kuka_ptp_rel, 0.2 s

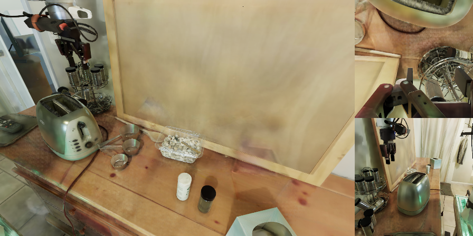R joints 11 -4 -1 -110 0 106 3, 532 91 286, 1 0 -100, -13 99 0, 61. Camera 95 -571 544, 74 34 -58, 46 -89 6

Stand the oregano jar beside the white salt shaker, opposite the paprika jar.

PTP_REL {A1 0.98, A2 1.79, A3 1.11, A4 2.70, A5 -0.08, A6 -0.89, A7 3.18}
GRIP(60.9)
